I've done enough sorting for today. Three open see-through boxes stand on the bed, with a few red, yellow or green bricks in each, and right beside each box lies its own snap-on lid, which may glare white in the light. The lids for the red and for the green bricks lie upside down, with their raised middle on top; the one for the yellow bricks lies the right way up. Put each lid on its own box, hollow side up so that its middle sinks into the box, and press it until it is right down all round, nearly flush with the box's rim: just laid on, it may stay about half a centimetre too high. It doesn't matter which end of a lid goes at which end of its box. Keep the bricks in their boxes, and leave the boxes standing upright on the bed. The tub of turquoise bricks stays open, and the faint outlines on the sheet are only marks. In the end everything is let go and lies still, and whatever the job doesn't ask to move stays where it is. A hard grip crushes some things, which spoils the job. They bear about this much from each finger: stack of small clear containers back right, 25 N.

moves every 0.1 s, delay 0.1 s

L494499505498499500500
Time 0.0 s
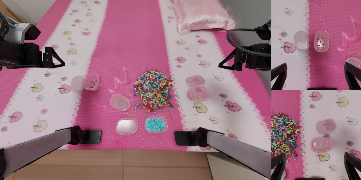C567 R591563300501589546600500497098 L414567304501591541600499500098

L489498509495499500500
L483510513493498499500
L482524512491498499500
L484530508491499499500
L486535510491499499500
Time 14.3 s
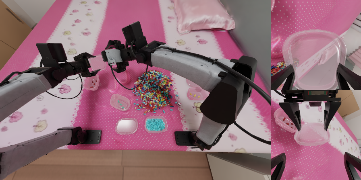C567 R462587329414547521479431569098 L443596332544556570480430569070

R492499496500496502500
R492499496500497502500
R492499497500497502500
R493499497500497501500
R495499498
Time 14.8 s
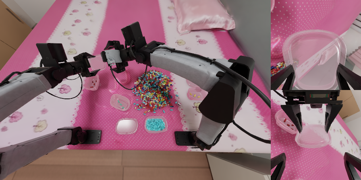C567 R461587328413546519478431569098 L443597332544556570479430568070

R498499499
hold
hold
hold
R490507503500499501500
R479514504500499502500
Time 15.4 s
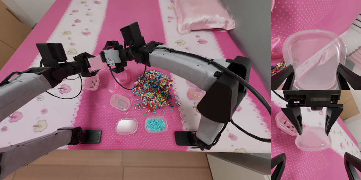C567 R460587328413545518478431568098 L443596332544556570479430568070

R472519505499498502500
R470520504
R474512505
R480504506500501503500
R489499505500502503500
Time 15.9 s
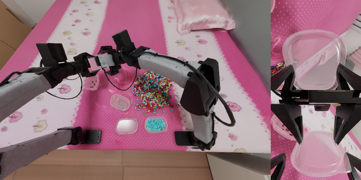C567 R449595329412545514475431568098 L443597332544556570479430569070

R495498505
R498497505500502501495
R499497505500502501495
R500498504500502501492
R501501503499502500492
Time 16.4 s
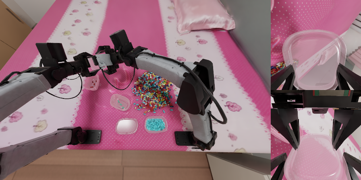C567 R447594329411543514477430568091 L443596332544556570479430568070

R501502503499502500492
R501502503500502500492
R501502502500502500492
R501502502500502500492
R501503502500502500495
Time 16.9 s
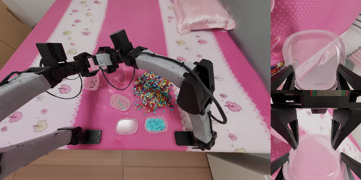C567 R447594329411543514477430568083 L442596332544556570480430568070

R501503502500501500495
R501502501500501499506 L501500500500500499529
R501502501 L501499500500500499529
L501499500500500499517
R501501498
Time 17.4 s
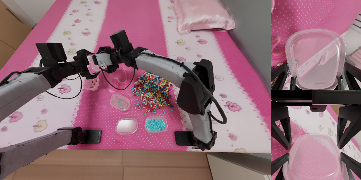C567 R447594330411543517479430568083 L442596332543556570480430568097

R500501498
R500501498
R500501498 L497495494
R501501498 L494491489
L491489485
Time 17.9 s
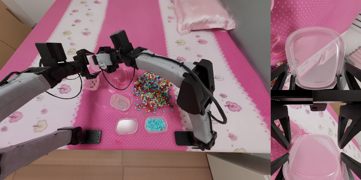C567 R447594330411543516479430569083 L443594331544555571480429568097

L492495488
R500500499492503502500 L492501489
R500499499485506503500 L493504490497501501500
R500499499481508504500 L493502490497501501500
R500499499480509504500 L493500490
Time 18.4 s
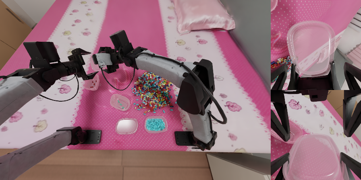C567 R448595330412544516482436575083 L441591327545554571479429567097

R500498499479509505500 L494500490
R500499499479509505500 L493499491
R499498499480509504500 L493499491
R500499499465516507500 L495501494
R500498500451523510500 L497503496
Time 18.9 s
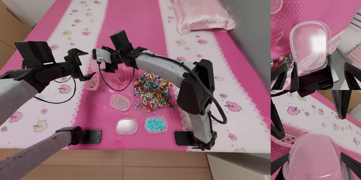C567 R448595330412544516495457590083 L439589325545554571479429567097

R500498500438529512500 L497505497
R499498500432532513500 L497504498
R499498500429533514500 L497504498
R499498500428534514500 L497503499
R499497500427534514500 L498502500
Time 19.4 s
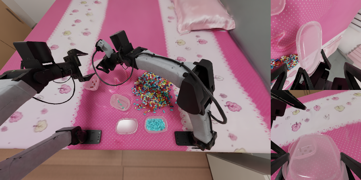C567 R447595330412544516532532589083 L439589324545555570480430568097

R499497500427535514500
R499497501427535515500
R499496501427535515500
R499496501428535515500
R499496502428535515500
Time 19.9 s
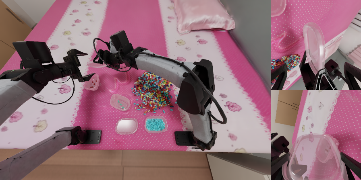C567 R447595329412545516547587513083 L438589324545556570480430568097

R499496502428535514500
R499496502428535514500
R499496502448526511500
R499496502468516507500
R499496502485509504500
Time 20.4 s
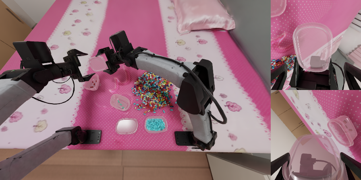C567 R448595330412545516526573436083 L438590324545556570480430569097

R499496502493505503500
R499496503497503502500
R499496503
R499496502
R499496502
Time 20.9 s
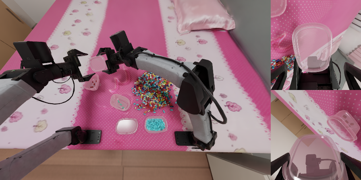C567 R448595330412545516523568430083 L438590324545556570480430569097

R499496502
R499497502
R499497502
R500498502
hold
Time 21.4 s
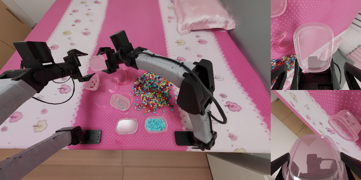C567 R447594330412544516522568430083 L438590324545556570480430569097

hold
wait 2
L495506504
L490511508
L486516512
L487517513501500501500
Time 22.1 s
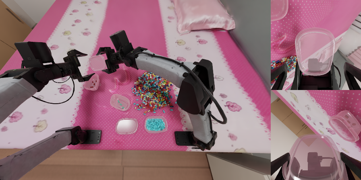C567 R447594330412544517522569431083 L435593326544557569478432570097

L490517514
L492518514501501501500
L499518514
L505517514
L514506509502502501500
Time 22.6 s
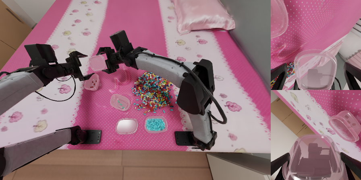C567 R447594330412544517522569431083 L432600332544558569477433571097

L520498503
L523493498
L521490496
L516488496502497501500
L512488496502497501500
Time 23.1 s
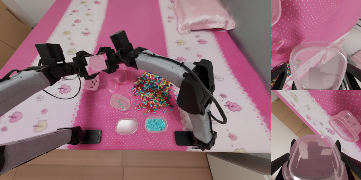C567 R447594330412544517522569431083 L441598332547557568480432571097

L506492497501497501500
L502496498501497502500
L499497499501497502495
L500497498501498502495
L500497498501498501492
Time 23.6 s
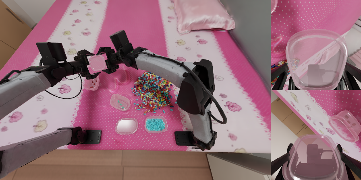C567 R447594330412544517522569431083 L442597332545557568479432571093

L500497498501498501492
L500497498501499501492
L500500498500499501492
L500501499500500500492
L500501499500500500495
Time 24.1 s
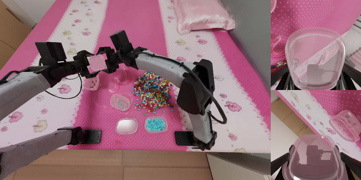C567 R447594330412544517522569431083 L442596331544557570479431570086

L500501499500500500495
R500501500500500500515 L500501499500500500506
R500501500500500500515
R500501500500500500510
L500503499
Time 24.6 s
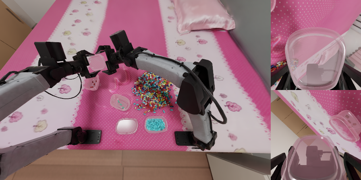C567 R447594330412544517522570431097 L442595331544557570479431569086

L500503500
L500502500
R507498498
R514495497
R525488494
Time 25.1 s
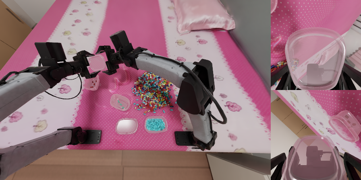C567 R448597330412545516523568430097 L442596331544557569479431570086

R532473492
R538459492503499503500 L498500498500506505500
R540455490504498504500 L495502495500511510500
R530463489503497503500 L496502494500512510500
R532480489500498499500 L495501494499514511500
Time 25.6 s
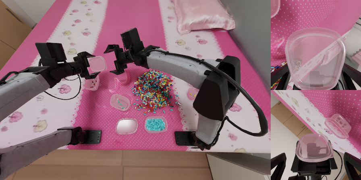C567 R462589329413545519520569430097 L442597330544559567487430570086

R535495491498499495500 L496503492498516512500
R536504490496499493500 L497503491498516511500
R540503491496500492500 L497504490498516511500
R543501492496500492500 L497505488497516511500
R546501490496500492500 L497505489497516512500
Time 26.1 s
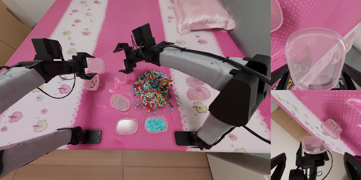C567 R476591329418553520524564427097 L440598328545566560508430571086

R533498489497499494500 L498503491498513509500
R533500488496499493500 L498504490498513509500
R536502488496500493500 L496504490498513509500
R544505487495501491500 L495504490497514511500
R535502488496500493500 L496502493498511508500
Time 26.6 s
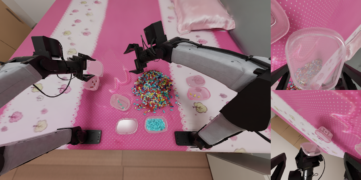C567 R490593328424562520527558423097 L439599325545572553527432568086

R536501491497500493500 L496503492498512509500
R538503490496500492500 L494504491497512510500
R544506488495501490500 L492505490497514512500
R534503488496501492500 L493504492497511509500
R537504489496501492500 L493505491497511510500
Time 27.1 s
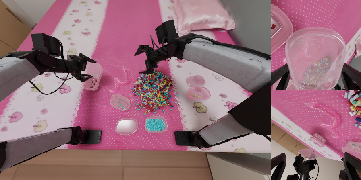C567 R505595329431569520529552420097 L438599323544577547544436563086

R539506488495501491500 L493505490497512511500
R545508488494501490500 L492505490497513512500
R536506488495501492500 L493503492497510510500
R537506488495501491500 L492504491497511510500
R538506486495501491500 L492505490497512511500
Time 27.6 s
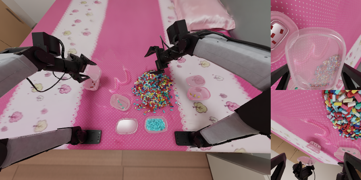C567 R519599330438576519530546416097 L436601321541581541558442557086

R544507486495501490500 L492505490497513512500
R534504487496501492500 L493504491497510510500
R537504487495501491500 L493504491497511510500
R538506486495501490500 L492505490496512511500
R543507486494501489500 L492505490496514512500
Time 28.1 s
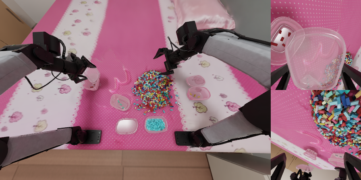C567 R532602329447583518532539414097 L434602318536586536571450549086

R534504488495501492500 L493504492496511510500
R536504487495501492500 L493504491497511510500
R537505487494501491500 L493504490497512511500
R543507487494502490500 L493505489496514512500
R533504488494501492500 L495503491496512510500
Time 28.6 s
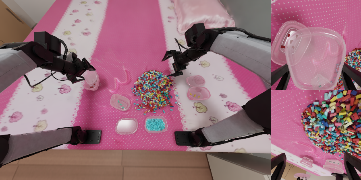C567 R547605328456589516532532411097 L432604316529590532582460540086

R534505489494501491500 L495503491496512510500
R536507489494501491500 L495504490497513511500
R541509490493501490500 L494505489496514512500
R533508491493501492500 L495504491496511510500
R534510491493501491500 L494504490496511510500
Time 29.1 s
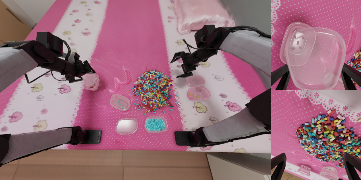C567 R562607328466593515530526408097 L430605315522593528591470528086

R535512490492501491500 L494504490496512511500
R541514490491502490500 L493505490496514512500
R532511491492502492500 L494504490496512510500
R534511491492502492500 L493505490496512511500
R535511490492501491500 L493506489496513511500
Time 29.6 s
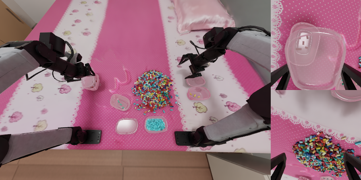C567 R576611328476596513528519406097 L428606313515595526597480516086

R541513491491502490500 L493507488495514513500
R532511490492501492500 L494507488495511510500
R533512490491501492500 L493509487495511511500
R534512490491501492500 L492512486494512511500
R534513491491501492500 L492512486495512511500
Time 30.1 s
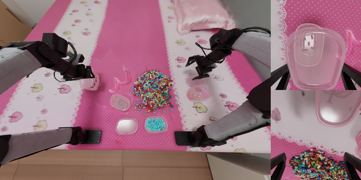C567 R589615328486599509527513405097 L426608312507597523600492504086

R533513489491502492500 L492513491496509508500
R529512488492502493500 L493513495497506506500
R523509490493501494500 L494512498498504504500
R519508491493501495500 L494511499497502503500
R513506493494500496500 L495510498497502502500
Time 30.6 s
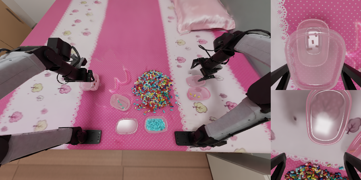C567 R600619327494600505525506403097 L425611311503597523600498496086

R510507493494500497500 L496509497496501501500
R508507493495500497500 L497507495496501501500
R509507493495500497500 L497507494496501501500
R510508493495501497500 L497506494496501501500
R510509493495501498500 L497506494496501501500
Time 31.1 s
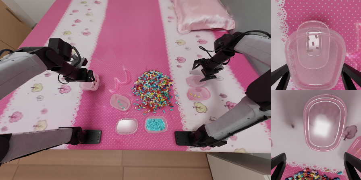C567 R603621327498600503525504403097 L425612312503597523600498495086

R510510493495501498500 L497506494496501501500
R507508493495500498500 L498504494497500501500
R504506493495500499500 L499503494
R502504493495500499500 L499501496
R501504493496500500500 L500500498
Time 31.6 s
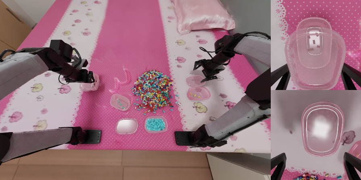C567 R606622327500600502524502403097 L424613311502598520600499495086

R501503493496500500500
R500503493496500500500
R500503493496500500500
R500502494496500500500
R500501496
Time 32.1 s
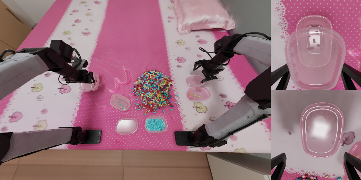C567 R606623326500600501524501403097 L424613310502598520600499495086

R500500497
hold
hold
hold
hold
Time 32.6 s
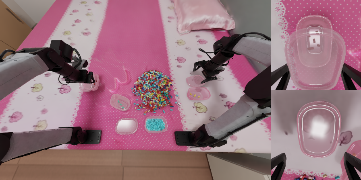C567 R606623325500600499524499403097 L424613310502598520600499495086

hold
R511502502 L501500507502500500500
R521504503500501499500 L502501513503500500500
R529507504 L501505517504500500500
R531510503499500498500 L501508521504499500500
R530512503498499498500 L501511521503499500500
R529513504499498497500 L501513519501499500500
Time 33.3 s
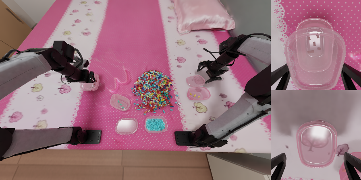C567 R617626327501600498522498402098 L424617313501598519600499495086

R526515504 L501508515
R524518503 L501502512
R515517504 L501496511504499500500
R509515506 L501495510504499500500
R503511506 L501495509504499500500
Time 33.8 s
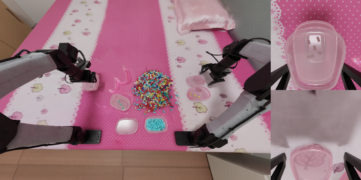C567 R625631326502600496522495403098 L424620315501598518600499496086

R501510505 L501495509504500500500
R497511504 L501495508503500500500
R494512502 L501496506
R490512500 L501498503
R487511499
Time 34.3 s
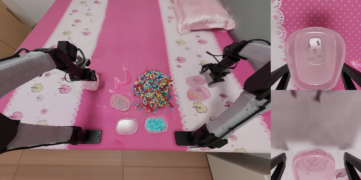C567 R626633327503600498523497403098 L424619317501598521600500496086

R484509498 L500502499
R482507499 L500502499
R482504499 L500502499
R482499500 L500502499
R478499498 L500502499
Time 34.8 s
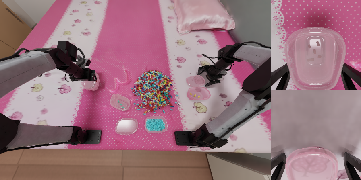C567 R622636326504600496523496403098 L424619317501598521600500496086

R476499497
R475499496
R475498496
R477498496
R478498496
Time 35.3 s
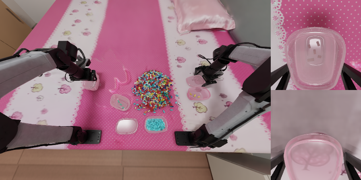C567 R615636325504600497524496403098 L424619317501598521600500496086

R481498496
R483498496
R486498497
R489498497
R490498498
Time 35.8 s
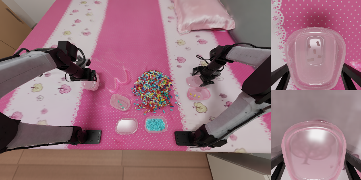C567 R612636325505600497523496403098 L424619317501598521600500496086

R491498498
R491498498
R491498497
R491498498500500501495
R494498499500500501495
R497498501500500501492
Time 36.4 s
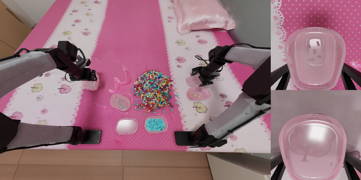C567 R610636324504600497524496403094 L424619317501598521600500496086

R500497500500500501492
R501497500500501501495
R501498500501501501495
R501498500501500500506
R501498500
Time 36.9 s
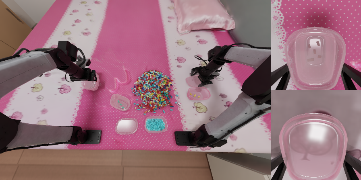C567 R609636324504600497524496403093 L424619317501598521600500496086

R501498500
R502498500
R501487500501501498500
R500476499501502497500
R498464496501504496500
